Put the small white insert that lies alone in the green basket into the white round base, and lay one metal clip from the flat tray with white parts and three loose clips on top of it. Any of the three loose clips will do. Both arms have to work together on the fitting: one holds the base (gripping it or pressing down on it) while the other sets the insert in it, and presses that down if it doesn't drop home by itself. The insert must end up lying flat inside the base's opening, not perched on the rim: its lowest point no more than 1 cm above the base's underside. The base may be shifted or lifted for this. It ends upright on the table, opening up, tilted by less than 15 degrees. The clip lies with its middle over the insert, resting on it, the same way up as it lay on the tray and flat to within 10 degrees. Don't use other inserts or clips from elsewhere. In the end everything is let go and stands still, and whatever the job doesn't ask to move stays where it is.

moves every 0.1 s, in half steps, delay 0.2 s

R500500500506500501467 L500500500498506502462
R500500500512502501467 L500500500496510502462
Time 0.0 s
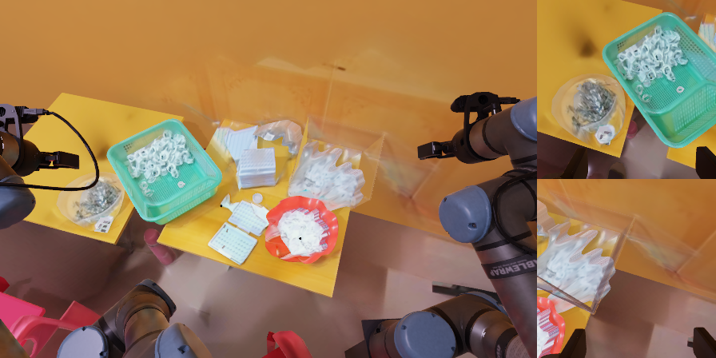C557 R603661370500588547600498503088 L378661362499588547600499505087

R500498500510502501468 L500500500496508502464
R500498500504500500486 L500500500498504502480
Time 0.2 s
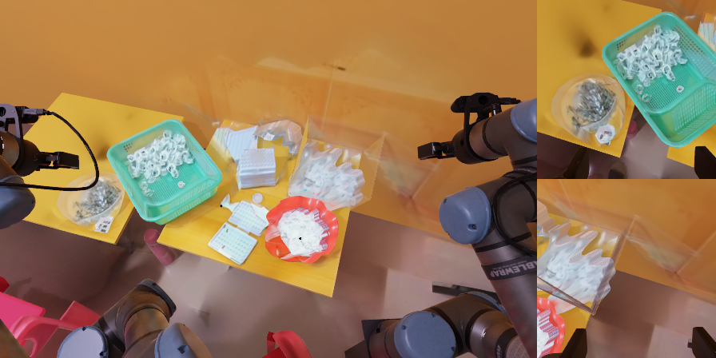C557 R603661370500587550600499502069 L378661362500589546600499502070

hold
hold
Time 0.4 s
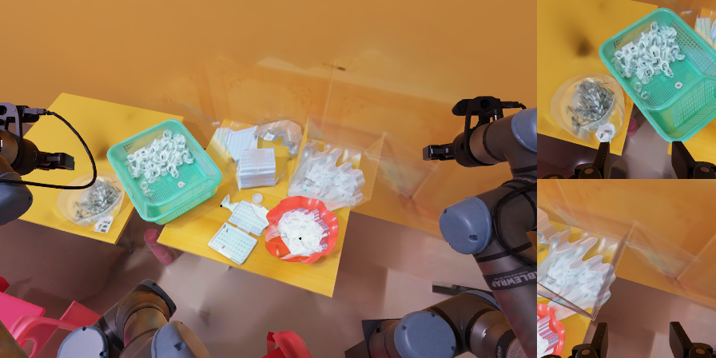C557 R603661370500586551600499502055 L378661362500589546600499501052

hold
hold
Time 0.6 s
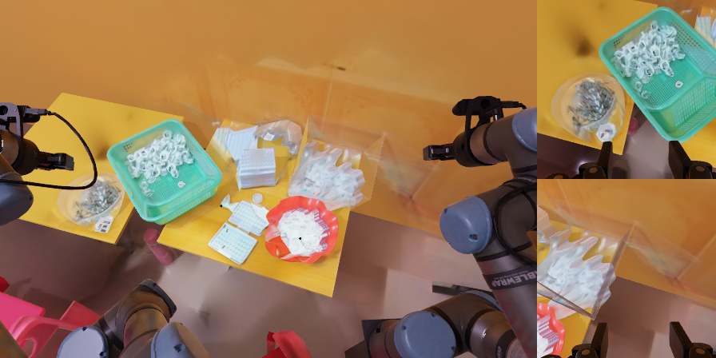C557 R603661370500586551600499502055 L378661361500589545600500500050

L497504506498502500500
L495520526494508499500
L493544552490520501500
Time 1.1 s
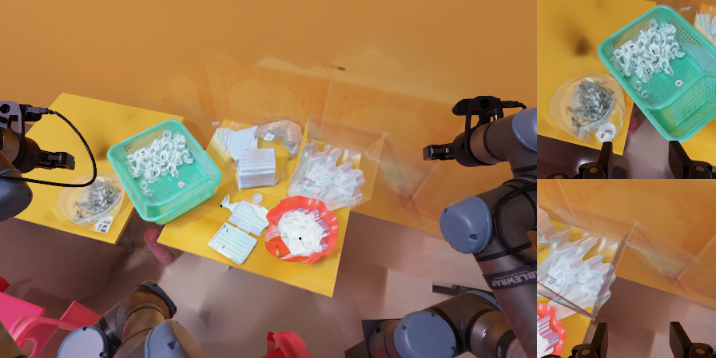C557 R603661370500586551600499502055 L378663364501590543600500497050

L523632621477546508500
L545658629475552509500
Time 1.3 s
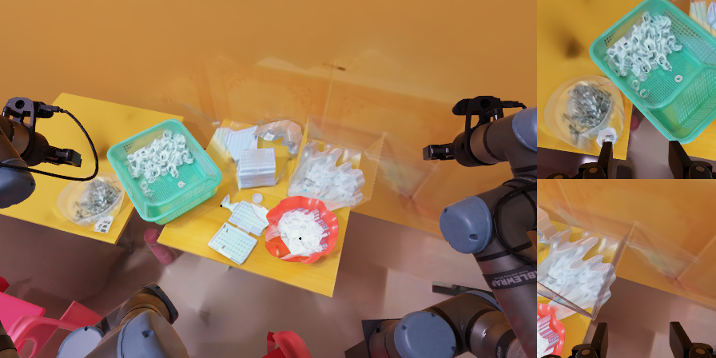C557 R603661370500586551600499502055 L377671372504592538599501487050

L571682630475554511500
L594698619474556513500
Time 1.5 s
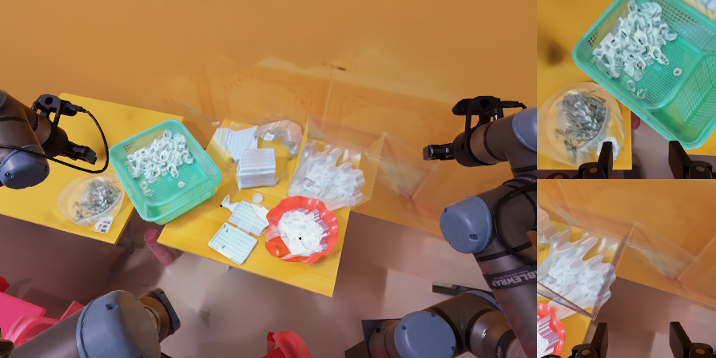C557 R603661370500586551600499502055 L380683383507595530596502472050

L612708600474556513500
L621706577476554516500
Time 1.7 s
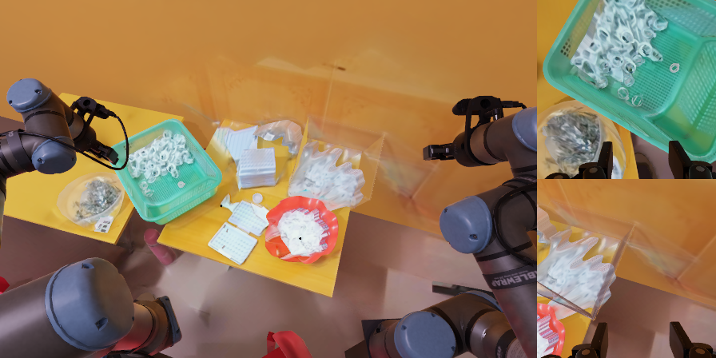C557 R603661370500586551600499502055 L387700395508597521589502455050

L619692553478548514500
L607666531485540512500
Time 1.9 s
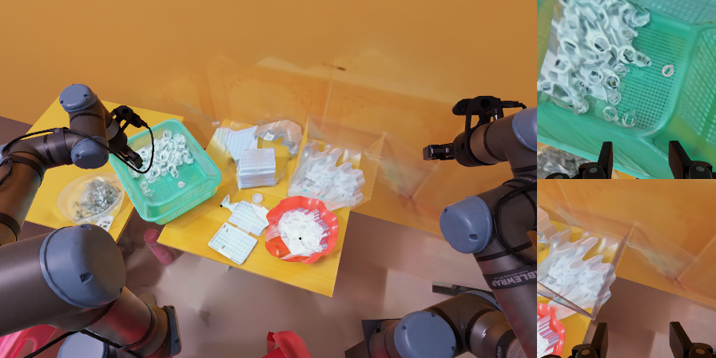C557 R603661370500586551600499502055 L400724406506599509577502436050

L585628515487530509500
L554582506493520505500
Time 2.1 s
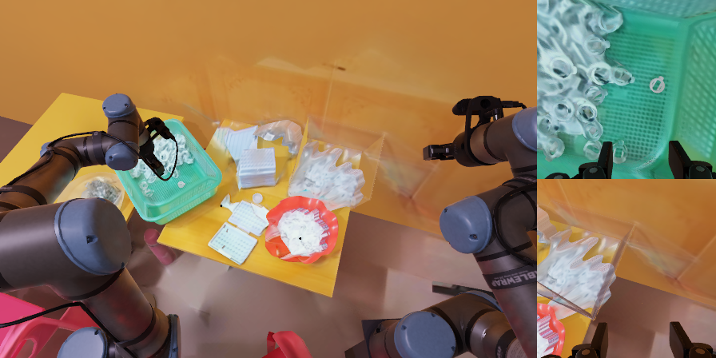C557 R603661370500586551600499502055 L408737409503600505570501428050

L524536501496508502500
L506508501
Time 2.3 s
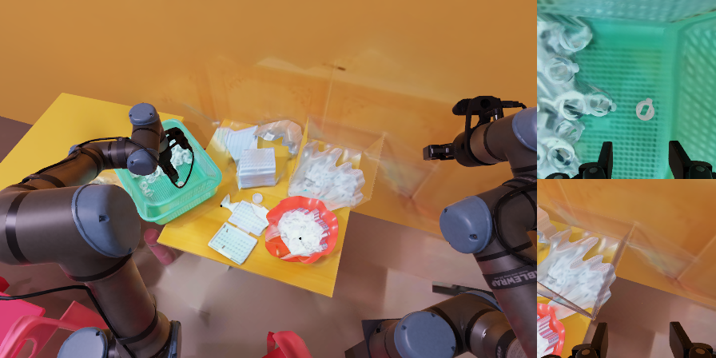C557 R603661370500586551600499502055 L415748410501600501563500422050

hold
hold
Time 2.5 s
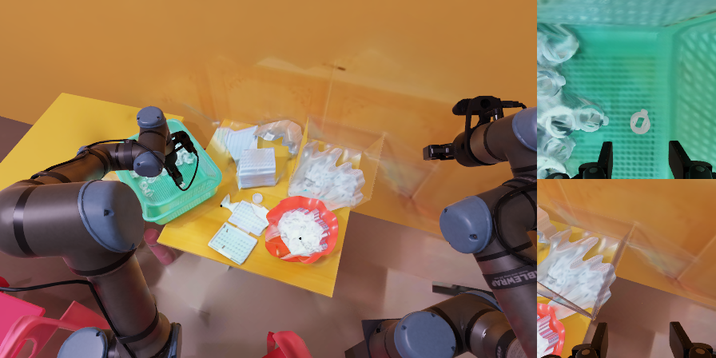C557 R603661370500586551600499502055 L417750410500600500561500421050

hold
R498502504
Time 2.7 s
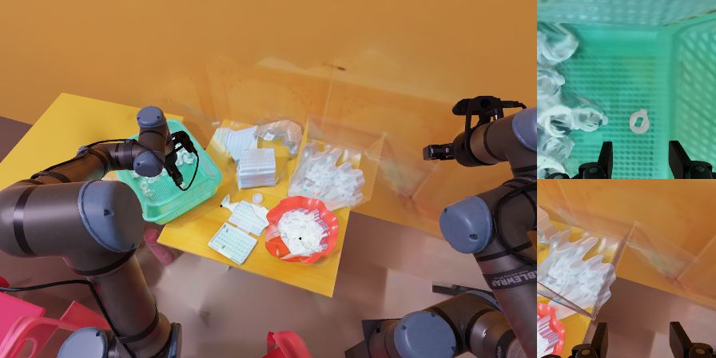C557 R603661370500586551600499502055 L417750410500600500561500421050

R493506509498504500500
R484514516496508500500
R475524526492512499500
R466532535490512497500
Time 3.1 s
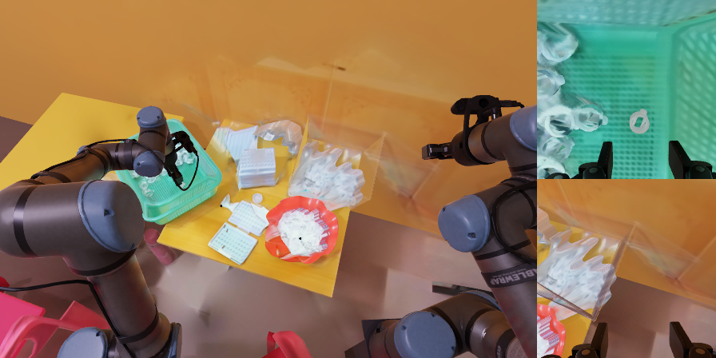C557 R603662371500586551600499501055 L417750410500600500561500421050

R457538542490516497500
R449544545490518495500
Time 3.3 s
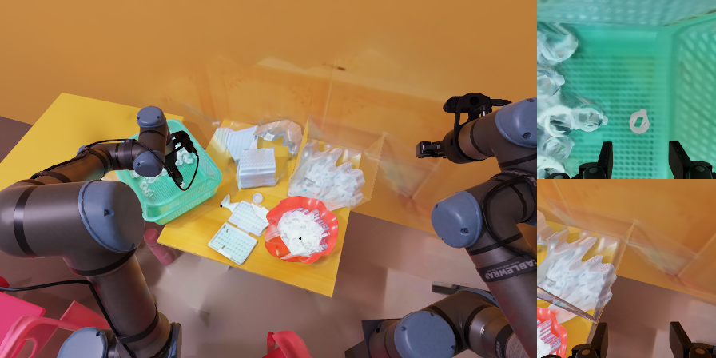C557 R599665374503588548600498496055 L417750410500600500561500421050

R439550548490522495500
R428554549491522493500
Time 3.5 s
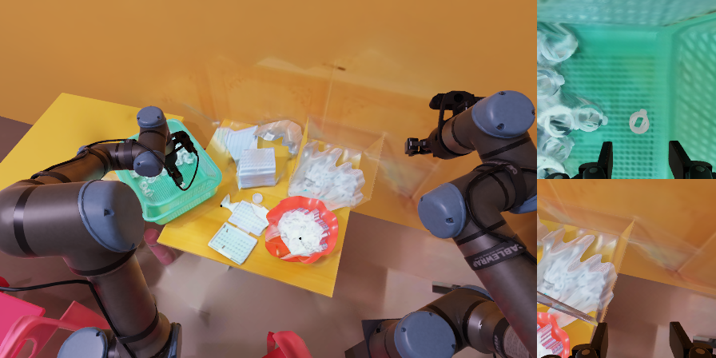C557 R596668377506589546600497493055 L417750410500600500561500421050

R418558550493524491500
R411562547495524487500
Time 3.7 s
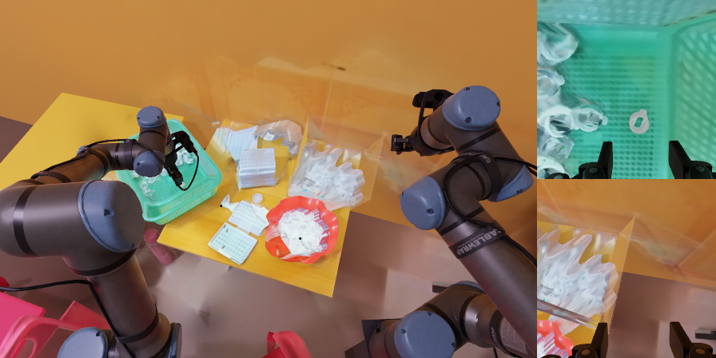C557 R590672382511590542599495486055 L417750410500600500561500421050

R403566546499526486500
R393568539504526484500
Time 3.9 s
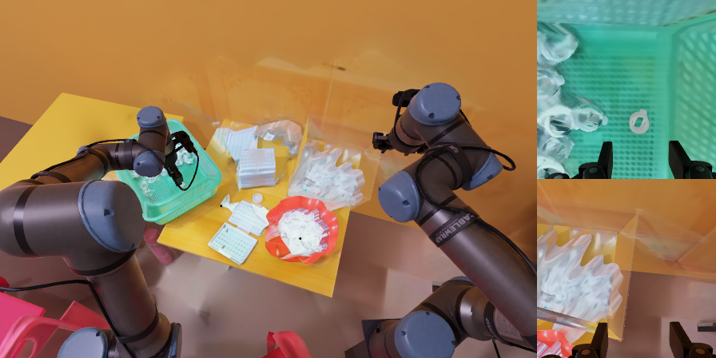C557 R583678386516591539597492478055 L417750410500600500561500421050

R386570534508524485500
R380572528512522483500
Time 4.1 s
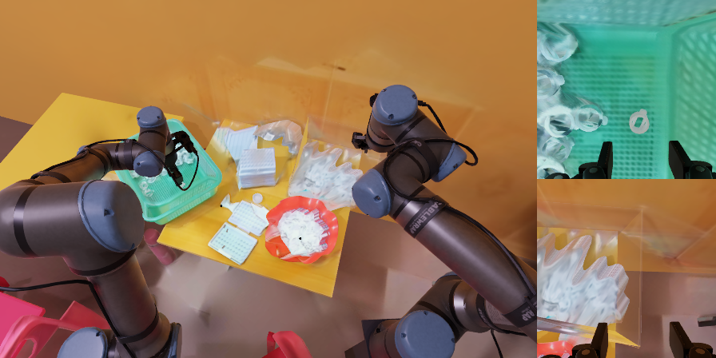C557 R573684390524590537595487470055 L417750410500600500561500421050

R377572521516520484500
R374572513520518484500
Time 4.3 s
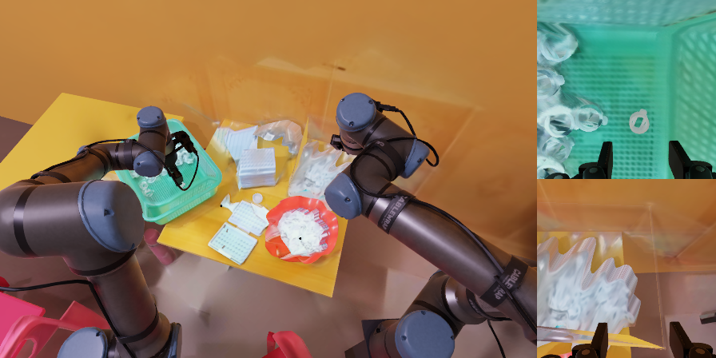C557 R563690393531587538591483463055 L417750410500600500561500421050

R373570503522516486500
R372570494526514487500
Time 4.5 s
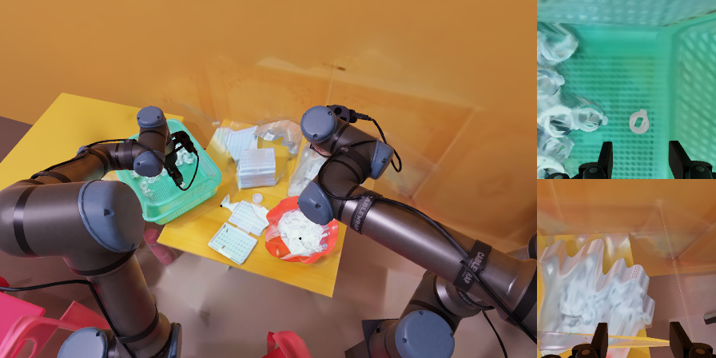C557 R551697395538583540588481456055 L417750410500600500561500421050

R374568489527510489500
R377566483529506491500
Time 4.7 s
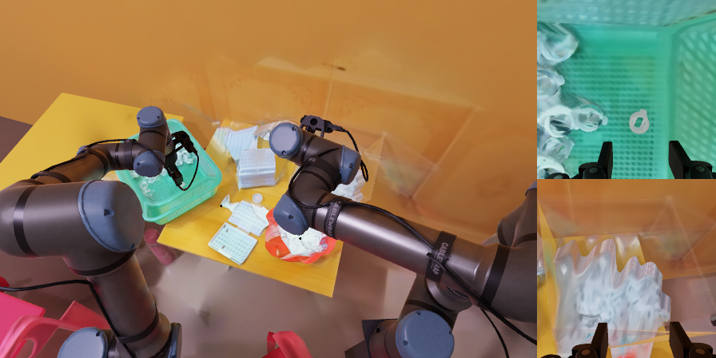C557 R540704395544579544585480451055 L417750410500600500561500421050

R384564478529504495500
R390560472528502497500
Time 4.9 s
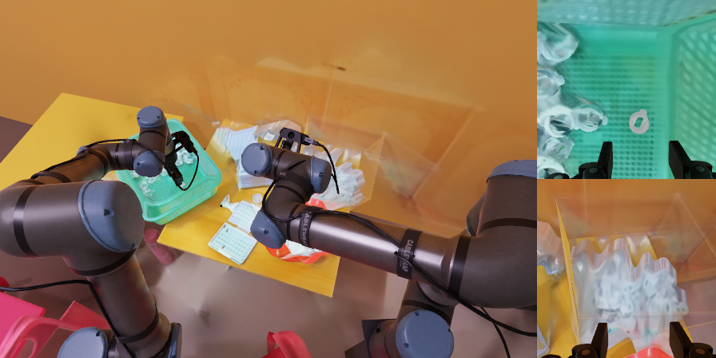C557 R528710394548573549582482446055 L417750410500600500561500421050

R399556469528500497500
R409550466526500499500
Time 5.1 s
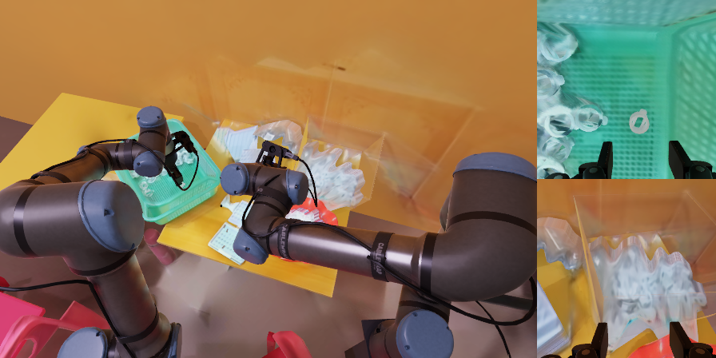C557 R517716392550567555582486444055 L417750410500600500561500421050

R421544468524498501500
R435538471520498502500
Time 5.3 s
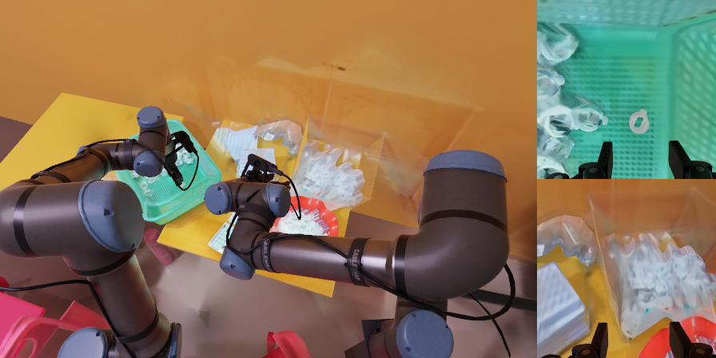C557 R508721389550562561581490443055 L417750410500600500561500421050

R446532476516496502500
R460524482512498501500
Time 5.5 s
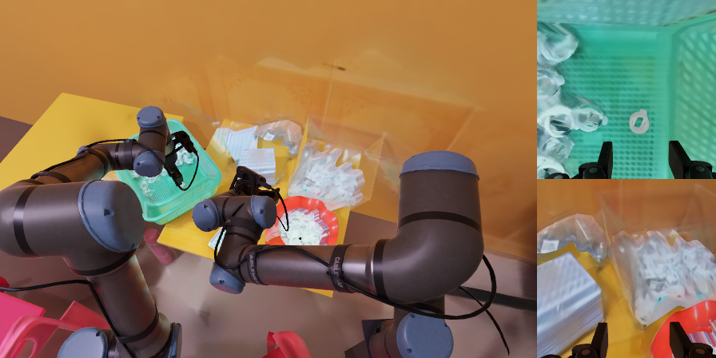C557 R501725386550558565582495442055 L417750410500600500561500421050

R475514487508498501500
R490504495
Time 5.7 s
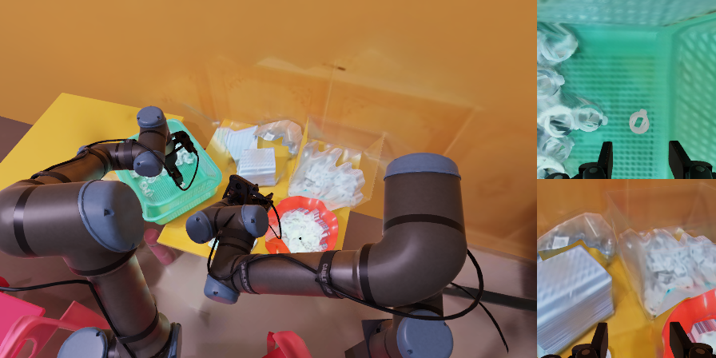C557 R497728384549555568582498443055 L417750410500600500561500421050

hold
hold
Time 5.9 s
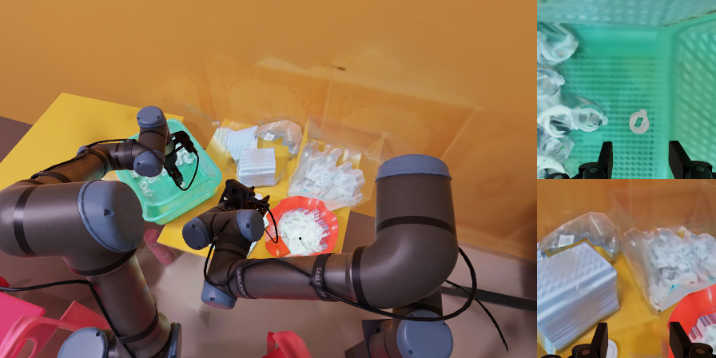C557 R495729383548553570582500443055 L417750410500600500561500421050

hold
hold
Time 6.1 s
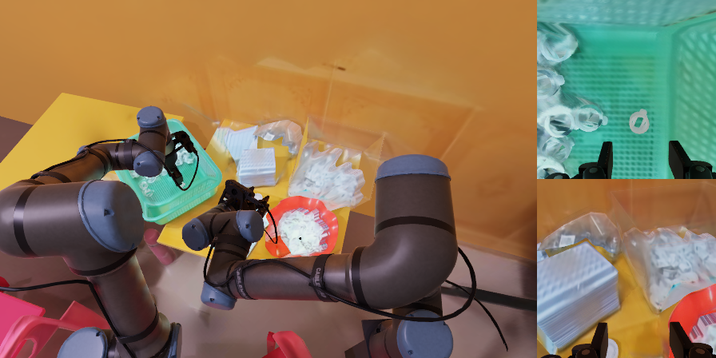C557 R494729383548553570582500443055 L417750410500600500561500421050

R487530509
R463598530
R446660551
R457652548
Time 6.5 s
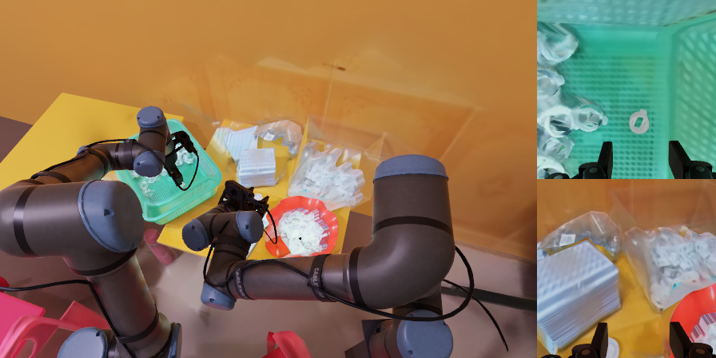C557 R493732384548553570583500444055 L417750410500600500561500421050

R479582526
R495522506
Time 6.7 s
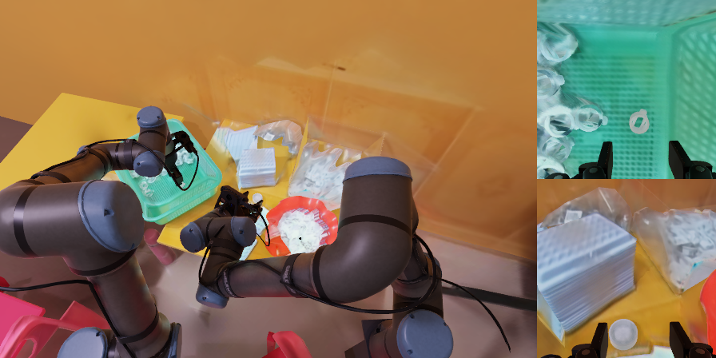C557 R488747389548553570583500444055 L417750410500600500561500421050

hold
hold
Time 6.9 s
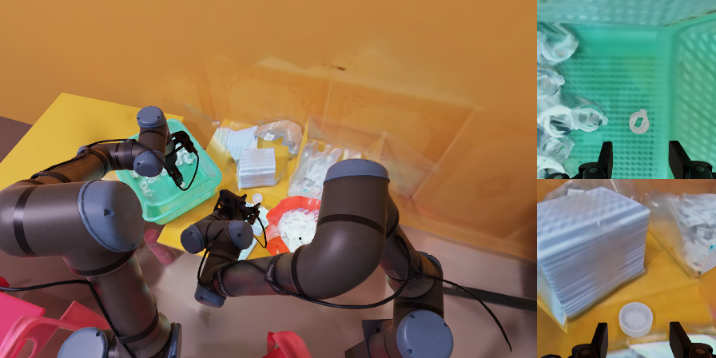C557 R487754391548553570583500444055 L417750410500600500561500421050

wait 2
R505504511 L506510503500502500484
R510508519 L509522507500502500484
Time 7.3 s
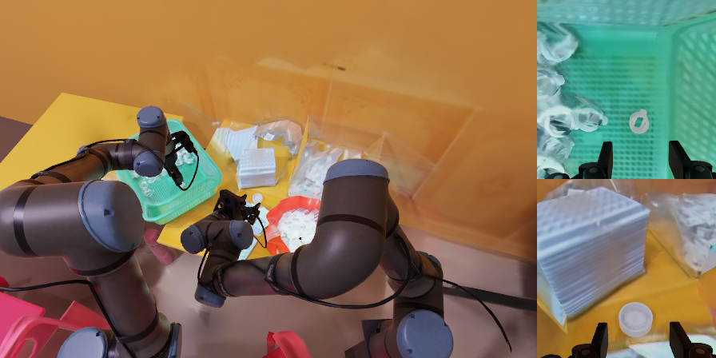C557 R487754391548553570583500444055 L417750410500600500561500421050

R514510524 L511524507500500500485
R514514520 L509522507
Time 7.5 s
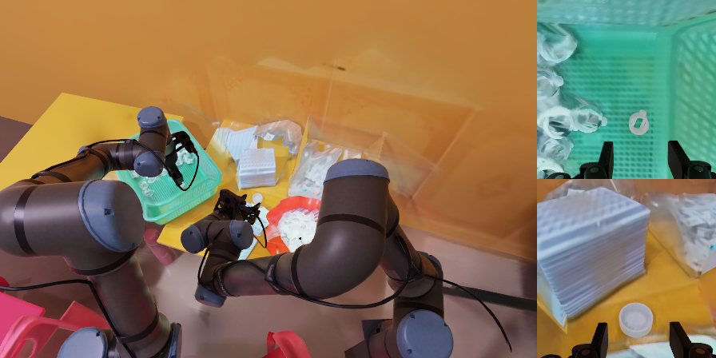C557 R487754392548553570583500444055 L418751410500600500561499421041

R514516518 L508518505
R514516518 L506520505
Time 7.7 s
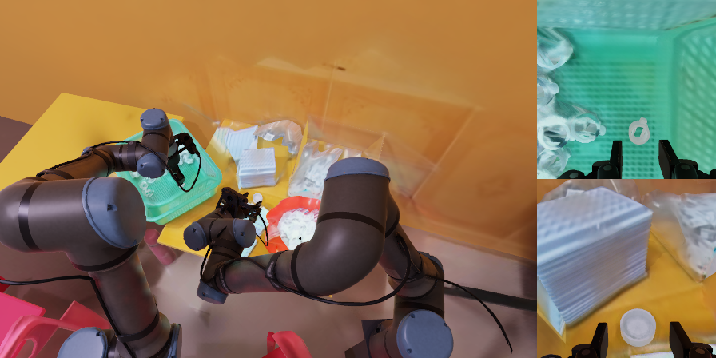C557 R488755394548553570583500444055 L419754411500600499561499421034

R511514513 L504516504
R509512513 L502516502
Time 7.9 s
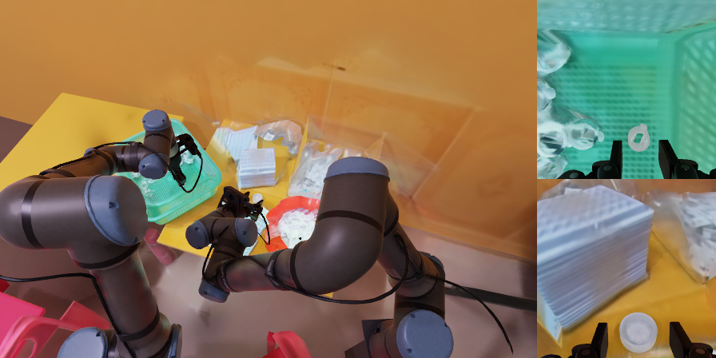C557 R489756395548553570583500444055 L419756411500600500561499421033

R509512511 L500516500
R509512511 L500518498
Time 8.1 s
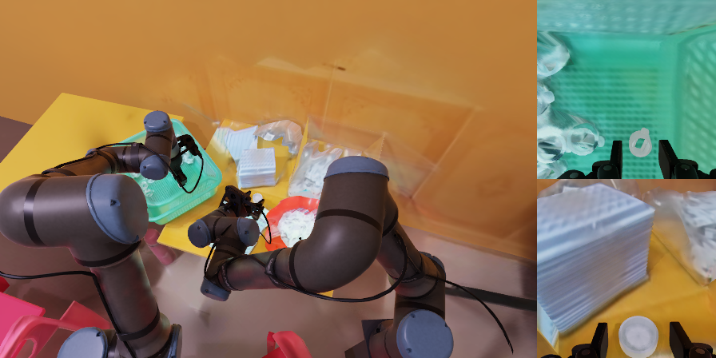C557 R490757397548553570583500444055 L420757412500600500561499421033

R507508507 L500512498
R505506507 L500510498
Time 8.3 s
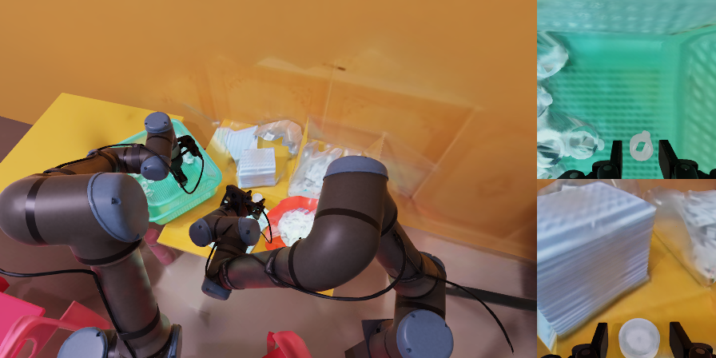C557 R491758398548553570583500444055 L420758412500600500561500421033

R505506507 L500506500
R504506504 L500506500
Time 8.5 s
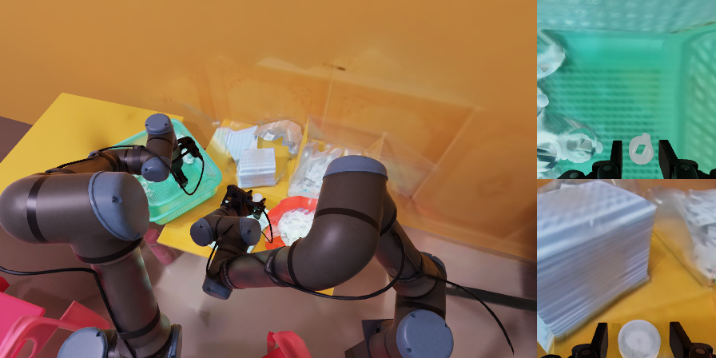C557 R491758398548553570583500444055 L420759412500600500561499421033

R504506502
R502504500500500500460 L500502498502500500466
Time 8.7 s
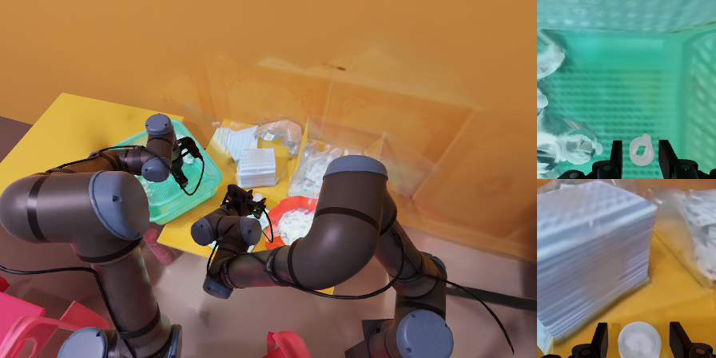C557 R491759399548553570583500444055 L420760412500600500561499421033

R502504500500500500460 L500502498500500500466
R502502500500500500460 L500500498500500500468
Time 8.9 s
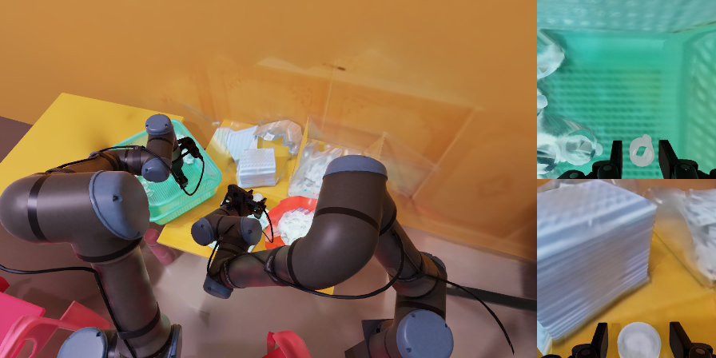C557 R492759399548553570583500444054 L420760412500600500561500421032

R502502500500500498463 L500498502500500500480
R500502500500500498463 L500500500502500500480
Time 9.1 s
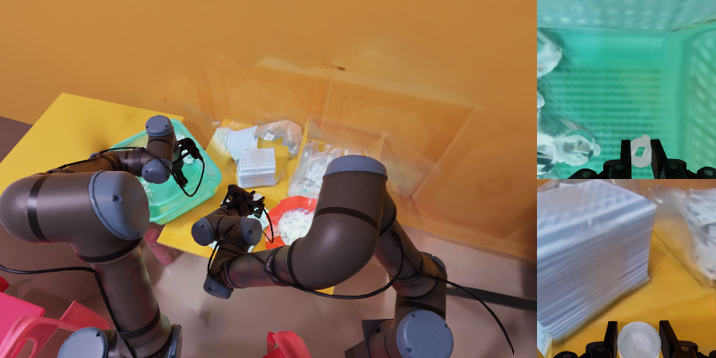C557 R492759399548553570583500444038 L420760412500600500561500421019

R500502500500500500463 L500500500500500500480
R500492500 L500490498
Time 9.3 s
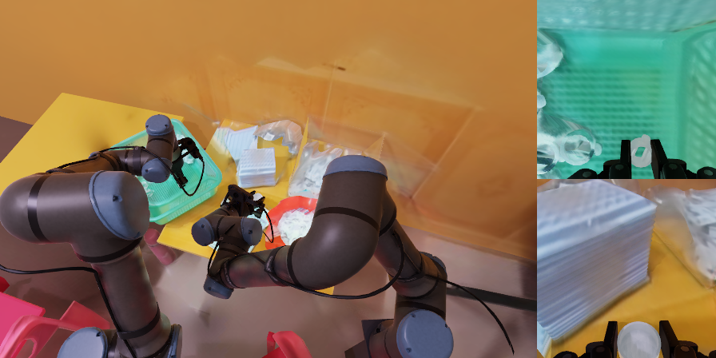C557 R492759399548553570583500444038 L420760412500600500561500421019

R500482500 L500478500
R500472500 L500470502
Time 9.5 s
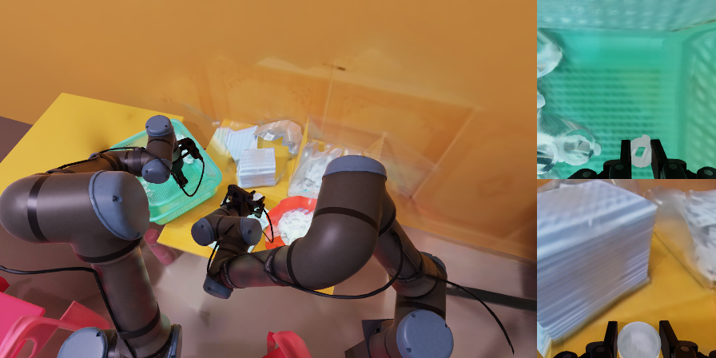C557 R492759399548553570583500444038 L420760412500600500561500421019

R498468500 L500470502
R498478500 L500480502
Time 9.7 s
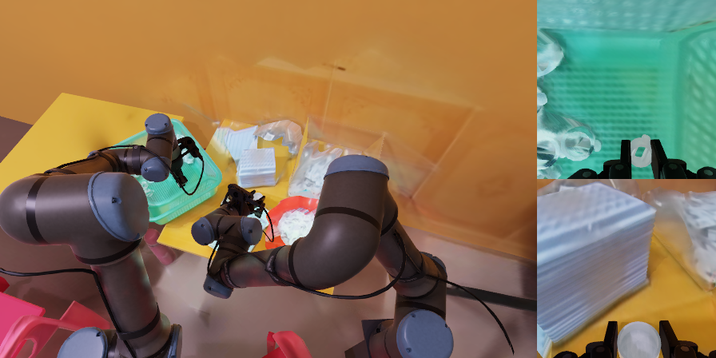C557 R492758399548553570583500444038 L420758411500600499561499421019

R498488500 L500490502
hold
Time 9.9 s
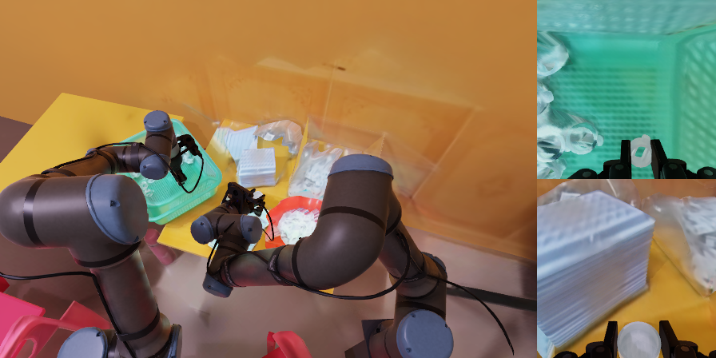C557 R492755399548553570583500444038 L420756411500600499561499421019

hold
hold
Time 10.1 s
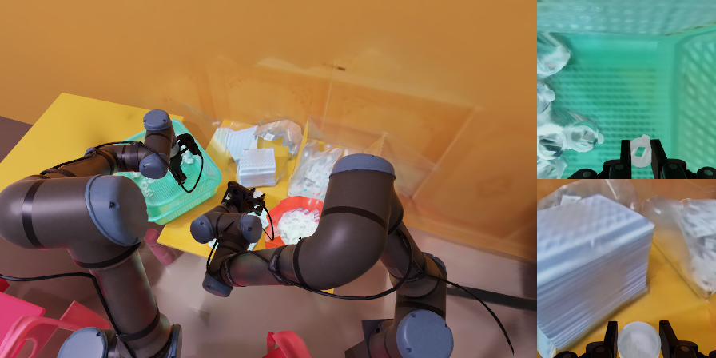C557 R492754399548553570583500444038 L420755412500600500561499421019

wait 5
R486502495500496500490
R454506479498484500490
R408510456496466500490
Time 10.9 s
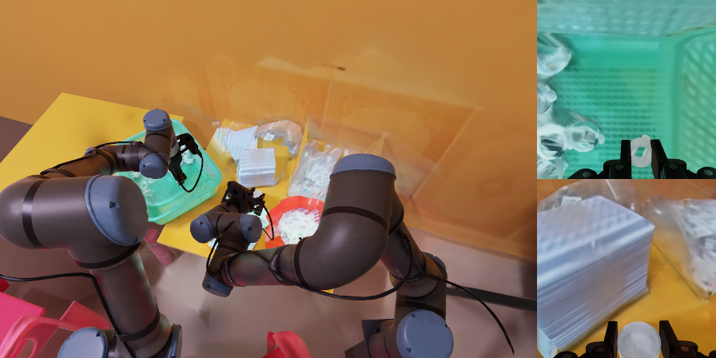C557 R492754399548553570583500444038 L420755412500600500561499421019

R372512432496452500490
R351508410498442500490
